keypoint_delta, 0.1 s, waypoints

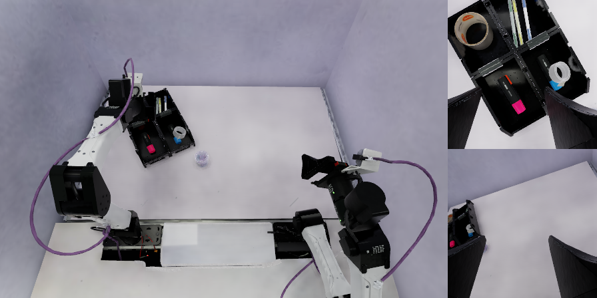R 281 605 325, -7 9 99, 93 38 3, 82. L -297 739 594, 2 64 77, 100 0 -3, 82. Camera 942, 2 86 51, 100 -2 0

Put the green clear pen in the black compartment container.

done
